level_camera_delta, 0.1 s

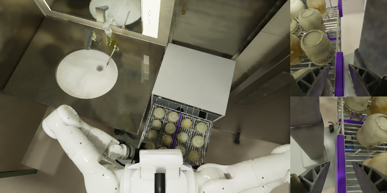R 254 1222 -60, -50 80 33, 31 -20 93, 33. L 24 1227 16, 70 70 -12, -30 13 -94, 34. Camera 1135, -1 95 31, 100 1 0

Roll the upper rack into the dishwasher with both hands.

R494509502500500501499 L507509498500500500499
